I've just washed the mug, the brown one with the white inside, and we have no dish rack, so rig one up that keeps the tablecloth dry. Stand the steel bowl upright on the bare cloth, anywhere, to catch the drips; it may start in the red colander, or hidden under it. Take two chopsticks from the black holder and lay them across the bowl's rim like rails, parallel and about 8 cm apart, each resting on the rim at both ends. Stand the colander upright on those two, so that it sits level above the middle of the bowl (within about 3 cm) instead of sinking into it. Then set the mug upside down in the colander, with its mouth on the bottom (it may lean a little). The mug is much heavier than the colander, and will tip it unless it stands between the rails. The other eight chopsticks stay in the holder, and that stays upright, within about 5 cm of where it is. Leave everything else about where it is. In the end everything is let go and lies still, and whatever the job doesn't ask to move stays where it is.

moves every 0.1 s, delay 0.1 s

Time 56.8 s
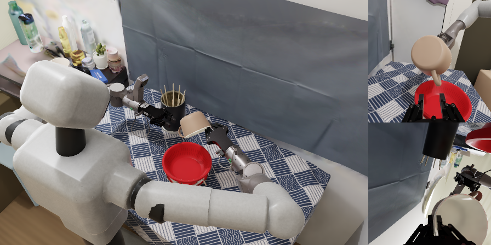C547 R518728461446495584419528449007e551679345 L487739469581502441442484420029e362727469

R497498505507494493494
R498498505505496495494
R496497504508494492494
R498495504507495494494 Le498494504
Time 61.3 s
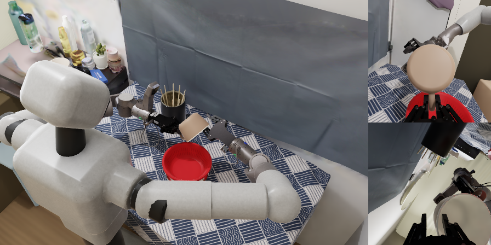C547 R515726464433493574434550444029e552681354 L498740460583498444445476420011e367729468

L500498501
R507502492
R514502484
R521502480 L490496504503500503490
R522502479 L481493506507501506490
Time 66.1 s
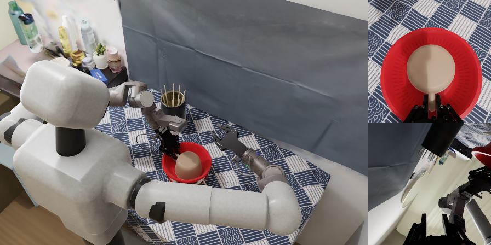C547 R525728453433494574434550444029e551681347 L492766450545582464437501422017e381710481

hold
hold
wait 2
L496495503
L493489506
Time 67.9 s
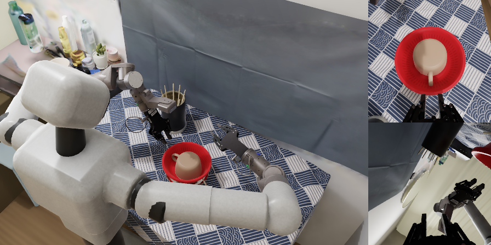C547 R525728453433494574434550444029e551681347 L483750457545582464437501422022e372701483

hold
hold
hold
hold
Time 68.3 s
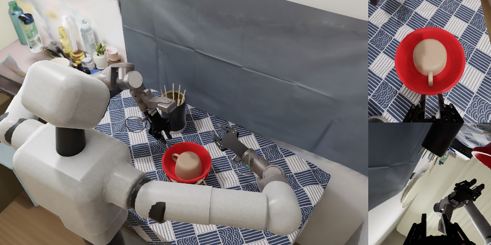C547 R525728453433494574434550444029e551681347 L483750457545582464437501422022e372701483

hold
hold
hold
hold
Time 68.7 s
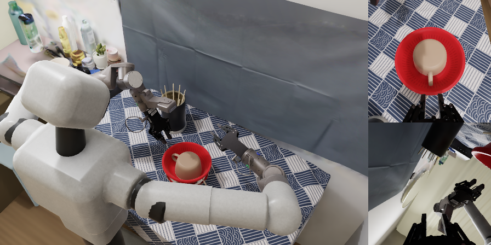C547 R525728453433494574434550444029e551681347 L483750457545582464437501422022e372701483

done
